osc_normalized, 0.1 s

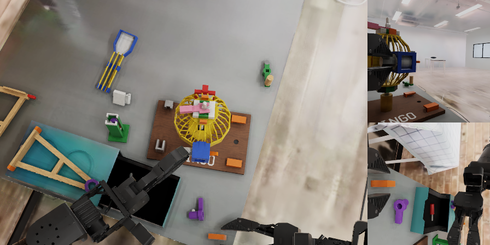R 202 -63 27, 10 92 -39, 99 -10 0, 35. L 382 45 141, 65 -76 -4, -4 2 -100, 18. Camera 154 42 1013, 33 0 -94, -1 -100 0

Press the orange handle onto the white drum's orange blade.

[-0.001, 0.005, 0.000, 0.000, 0.000, 0.000, 0.36, 0.000, 0.000, 0.000, 0.000, 0.000, 0.000, 1.00]
